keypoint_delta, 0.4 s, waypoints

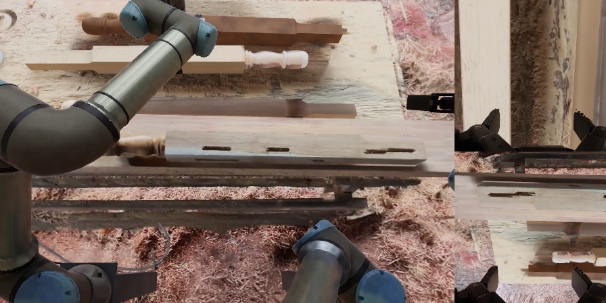R 416 582 314, 0 87 49, -100 0 0, 87. L -141 894 621, 0 99 -13, 0 -13 -99, 88. Camera 1008, 1 94 33, 100 -1 0

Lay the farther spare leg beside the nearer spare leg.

L453511549501515529500488531
